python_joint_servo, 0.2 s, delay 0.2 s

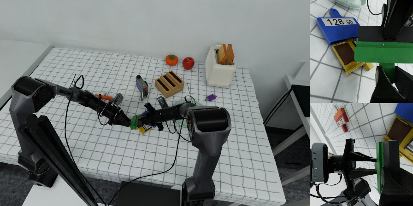R joints 14 104 -46 80 53 -24, 274 -47 78, 2 82 -57, -35 -53 -77, 14. L joints -16 114 -52 -80 62 112, 260 21 56, -15 -86 -49, -88 -11 46, 20. Camera -158 -172 766, 61 9 -78, 16 -99 1
right.servo_j([0.248, 1.808, -0.809, 1.398, 0.931, -0.413])
right.gripper.move(0.014)
left.servo_j([-0.283, 1.987, -0.901, -1.388, 1.086, 1.950])
left.gripper.move(0.020)

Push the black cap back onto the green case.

right.servo_j([0.267, 1.822, -0.829, 1.427, 0.918, -0.408])
right.gripper.move(0.000)
left.servo_j([-0.304, 1.987, -0.896, -1.366, 1.101, 1.950])
left.gripper.move(0.000)
